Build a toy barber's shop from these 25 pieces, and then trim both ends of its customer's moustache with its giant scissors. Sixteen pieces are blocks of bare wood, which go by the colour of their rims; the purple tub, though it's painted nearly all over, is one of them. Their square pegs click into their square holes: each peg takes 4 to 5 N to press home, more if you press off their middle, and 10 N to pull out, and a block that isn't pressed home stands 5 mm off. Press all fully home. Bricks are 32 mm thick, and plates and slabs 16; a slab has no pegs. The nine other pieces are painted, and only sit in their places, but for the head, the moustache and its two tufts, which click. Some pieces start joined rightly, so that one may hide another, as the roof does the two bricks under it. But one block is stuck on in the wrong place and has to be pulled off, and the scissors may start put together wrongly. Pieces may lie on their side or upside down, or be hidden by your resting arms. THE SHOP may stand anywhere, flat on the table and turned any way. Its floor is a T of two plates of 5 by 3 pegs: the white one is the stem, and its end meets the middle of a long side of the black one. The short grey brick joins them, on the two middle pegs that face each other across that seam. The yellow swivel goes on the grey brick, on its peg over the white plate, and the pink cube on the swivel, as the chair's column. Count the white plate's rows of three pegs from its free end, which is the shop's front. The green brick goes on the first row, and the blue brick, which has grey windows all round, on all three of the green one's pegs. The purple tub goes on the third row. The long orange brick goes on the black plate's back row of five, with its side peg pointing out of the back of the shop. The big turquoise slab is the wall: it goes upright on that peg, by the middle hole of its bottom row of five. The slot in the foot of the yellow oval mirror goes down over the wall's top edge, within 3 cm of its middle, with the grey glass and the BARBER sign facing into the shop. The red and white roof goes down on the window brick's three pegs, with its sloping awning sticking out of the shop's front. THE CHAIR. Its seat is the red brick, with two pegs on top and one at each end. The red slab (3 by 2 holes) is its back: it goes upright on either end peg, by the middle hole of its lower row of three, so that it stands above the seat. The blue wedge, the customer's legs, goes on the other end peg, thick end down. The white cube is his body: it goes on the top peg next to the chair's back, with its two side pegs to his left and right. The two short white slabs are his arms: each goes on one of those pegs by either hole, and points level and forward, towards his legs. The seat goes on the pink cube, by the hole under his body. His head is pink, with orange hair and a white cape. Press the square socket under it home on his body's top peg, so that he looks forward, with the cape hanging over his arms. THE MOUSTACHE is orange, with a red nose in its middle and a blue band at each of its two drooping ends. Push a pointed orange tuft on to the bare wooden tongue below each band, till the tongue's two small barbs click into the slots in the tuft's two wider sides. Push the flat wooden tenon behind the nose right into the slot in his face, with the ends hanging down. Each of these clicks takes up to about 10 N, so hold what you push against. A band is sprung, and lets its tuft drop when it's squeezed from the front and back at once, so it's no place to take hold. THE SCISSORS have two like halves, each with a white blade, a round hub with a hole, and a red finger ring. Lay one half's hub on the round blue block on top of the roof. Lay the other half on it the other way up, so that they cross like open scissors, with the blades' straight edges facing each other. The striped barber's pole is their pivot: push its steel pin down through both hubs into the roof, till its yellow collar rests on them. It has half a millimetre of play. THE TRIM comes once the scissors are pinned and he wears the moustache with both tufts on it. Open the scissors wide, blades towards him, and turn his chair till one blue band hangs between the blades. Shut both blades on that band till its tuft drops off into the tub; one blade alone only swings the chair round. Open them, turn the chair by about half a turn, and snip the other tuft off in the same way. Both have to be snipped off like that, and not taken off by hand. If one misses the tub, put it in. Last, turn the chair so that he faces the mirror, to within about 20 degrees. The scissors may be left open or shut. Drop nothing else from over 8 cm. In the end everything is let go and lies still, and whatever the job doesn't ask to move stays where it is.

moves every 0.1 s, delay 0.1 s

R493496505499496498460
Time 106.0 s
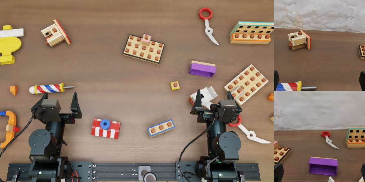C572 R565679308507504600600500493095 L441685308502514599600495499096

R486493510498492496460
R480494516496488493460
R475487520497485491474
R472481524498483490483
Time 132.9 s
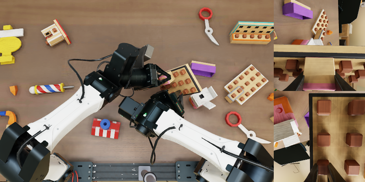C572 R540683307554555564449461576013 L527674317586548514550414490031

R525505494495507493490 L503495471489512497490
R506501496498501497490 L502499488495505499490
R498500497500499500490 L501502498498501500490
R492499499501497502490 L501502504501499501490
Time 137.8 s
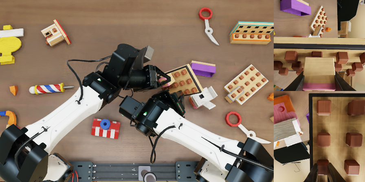C572 R540683307554555564449461576013 L527674316587548513549414490031

R498499501
R498499501
R498499501
R499499500 L486499495498500501490
R500500500500500500490 L472497489496500501490
L471497488496500501490
L465501482491497502490
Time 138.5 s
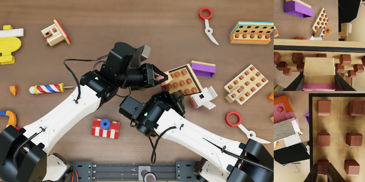C572 R539682307553555565449460576013 L525674317586549515550414491031

L464510477485495502490
L458521476479491503490
L455525476476488504490
L456525475475488503490
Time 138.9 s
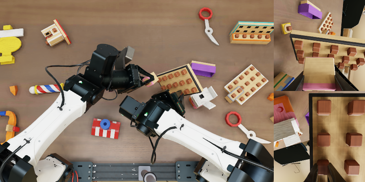C572 R539682307553555565449460576013 L514673316584551519552414501031

L457524475475487503490
L457525475475487503490
L457525474474487503490
L458526473474487502490
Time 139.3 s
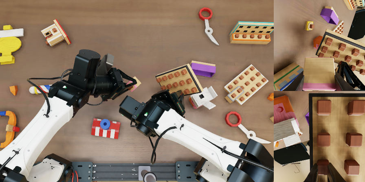C572 R539682307553555565449460576013 L498680314578559522553420528031

L458526472473486502490
R497507506497500503490 L460526470474487502490
R494514513495500508490 L461525470475488502490
R479517517491497511490 L461527470475488502490
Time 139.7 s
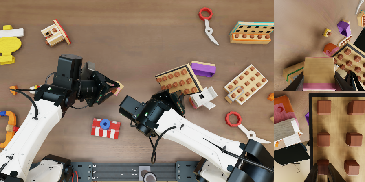C572 R539683308553556564449460576013 L484686313571566524549429551031

R465517518488494513490 L462528469474488503490
R464514514489493511490 L473524471478492502490
R461516512487492512490 L473521474479491502490
R460519510483491513490 L469521477479490503490
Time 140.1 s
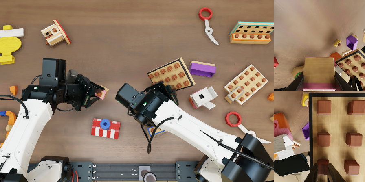C572 R532686313545566560450463578013 L472691311566572522542441569031

R454521512481490515490 L462522477477487503490
R451522512480489516490 L461522475476487503490
R450522511479488516490 L463520474476487502490
R449522510479487517490 L465519474476488501490
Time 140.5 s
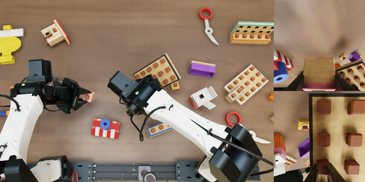C572 R521690317533579551447471580013 L459697309559578520532455584031

R454523505476488515490 L466518474476487501490
R458524500474488513490 L466518474476487500490
R457524499474488514490 L467517473476487500490
R456523499474488514490 L467517473476487500490
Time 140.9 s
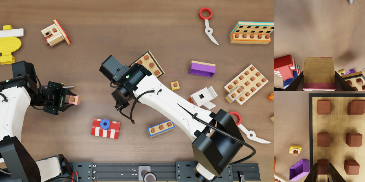C572 R508695321519591537443480580013 L445703308553583515518472594031

R455522499475488515490 L472516473477488500490
R454520499476488516490 L475515474478489499490
R455519498476488516490 L483518475481491498490
R455518497475489516490 L490522476483493498490
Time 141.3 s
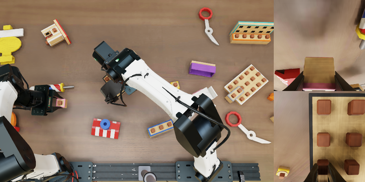C572 R496701324506598519437489577013 L432709306549587509505487599031

R455518497475489516490 L500523478486496497490
R456518495475489516490 L506523481490498496490
R461517491476490515490 L509516481491498496490
R466514489477491514490 L511509481492498495490
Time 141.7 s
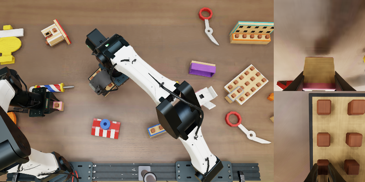C572 R483705328493600501431494572013 L428716305547588505502494600031

R478509486481493510490 L510503482492498495490
R484511486484495508490 L511501481492498495490
R490513485487496507490 L512501479491498494490
R490516488489497507490 L513501479491498494490
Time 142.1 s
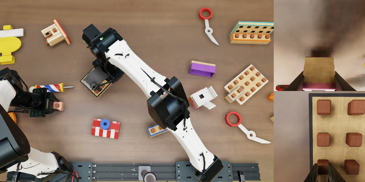C572 R476709328486598489427498569013 L428718305546589505502493600031

R490516491490498506490 L513500479491498494490
R491517492491498506490 L513500479491498494490
R491518493492499505490 L513500479491498494490
R492514494494499506490 L513500479491498494490
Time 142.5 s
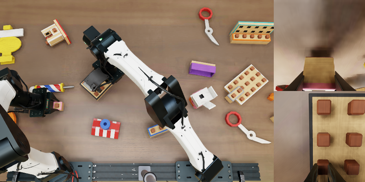C572 R476712327486598484426500567013 L428718305546589505502493600031

R492514494494499506490 L513500479491498494490
R493516494494500506490 L512500481492498495490
R492512494494500506490 L510498485493498496490
R493510494494500506490 L507497491496499497490
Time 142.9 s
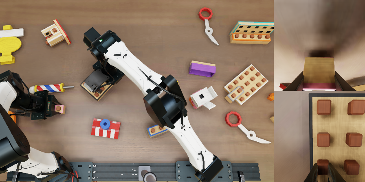C572 R476715327486598483426501567013 L429718302548588502501498600031

R492506494495500506490 L505497494498499498490
R493506494495500505490 L504497495
R493506493494500505490 L504497496
R493505493494500505490 L503497497
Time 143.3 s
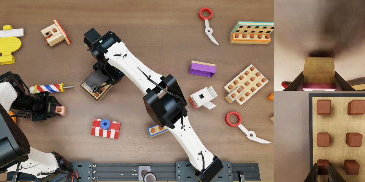C572 R475715327485598484426500567013 L430719301549587500500499600031

R493505493494500505490 L503497497
R493505493494500505490 L503497497
R493505493494500505490 L503497497
R493505493494500505490 L503497497
R494505494495500505490 L503497497
R496505496496500504490 L503497497
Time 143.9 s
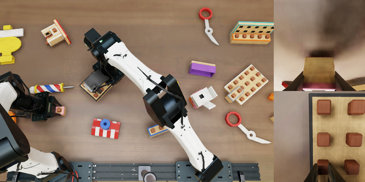C572 R475715326484597482426500567013 L430719301549587500500500600031

R497504497497499502490 L503497498
R498502498 L502498500
R498502498 L501498501
R498500498 L500498501
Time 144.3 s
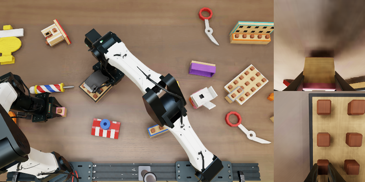C572 R474717326482596480426500567013 L431718300550587499500501600031

R498497498 L500498501
R498497499 L500498501
R498497499 L500498501
R498497498 L500498501
R499497498 L500498501
R499498498
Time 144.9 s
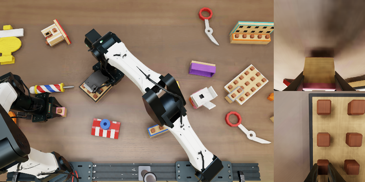C572 R474717326482596479426501567013 L431718300550587499500501600031

R499498498
R499498498
R499498498
R499501498 L501502501
R499504499 L501504501
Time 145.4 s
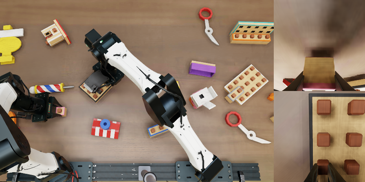C572 R474717326482596479426501567013 L431718300550587500500500600031

R500506499 L501506501500500499490
R499509498 L502508502
R497511497 L502510503
R497510497 L502511503501501499490
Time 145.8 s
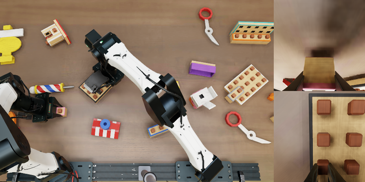C572 R474718326482596479425501567013 L431718300551586500499500600031

R496508497 L502510503
R497506497 L501508502
R498505497 L501507502
R498504498 L501506502
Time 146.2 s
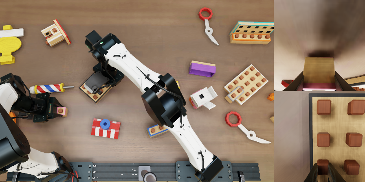C572 R474719326482596479425500567013 L431719300551586501499499600031

R498504498 L501506502
R499504497 L501506501
R498504497 L501507501
R498504497 L501507501
R498504497 L501506501
R499504498 L501506501
R499504498 L501506501
R499504498 L501506501
R499503498 L501506501
R499503498 L501506501
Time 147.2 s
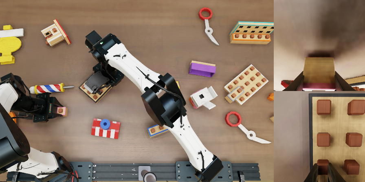C572 R474719326481596479425500567013 L431719300551586501499499600031

R499503498 L500504501
R499503498 L500503501
R499503498 L500503501
R499503498 L500503501
R500503498 L500503501
R500503498 L500503501
R500503498 L500503501
R500503498 L500503501
R500503498 L500503501
R500503498 L500503501
R500502498 L500503501
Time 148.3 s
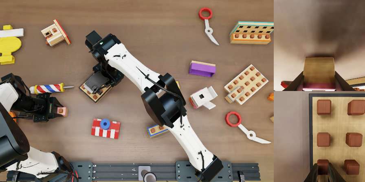C572 R474719326481596479426500567013 L431720300551586501499500600031

R500500499500500500521 L500502500500500500521
R500498499500500500521 L501501499499500500521
R500498499500500500517 L501501499499500500516
R500497501 L501498499
